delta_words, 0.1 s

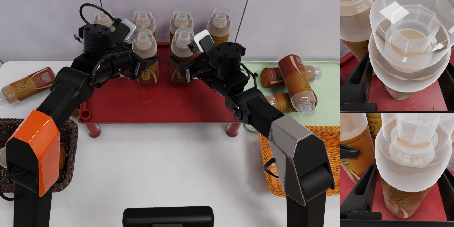R 38 639 516, -57 28 77, 80 -1 60, 67. L -58 637 516, 61 44 66, 74 -1 -67, 66. Camera 862, 1 89 46, 100 -1 0

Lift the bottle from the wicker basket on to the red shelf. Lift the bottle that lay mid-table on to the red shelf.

R down 5 near 1 tipnear 1 open 12 L left 3 down 9 away 2 tipnear 1 ccw 1 tipleft 1 open 13
